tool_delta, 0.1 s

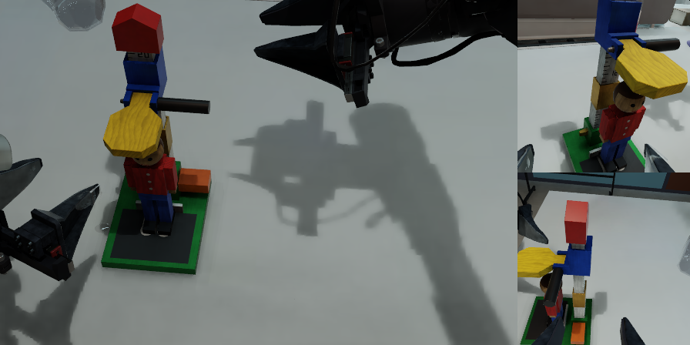R 14 402 485, -94 32 14, 11 -10 99, 37. L -176 488 388, 54 19 82, 84 -14 -52, 68. Camera 623, 0 77 63, 100 0 0

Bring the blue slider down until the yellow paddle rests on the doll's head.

R557515488500504499501 L526492500465511514501
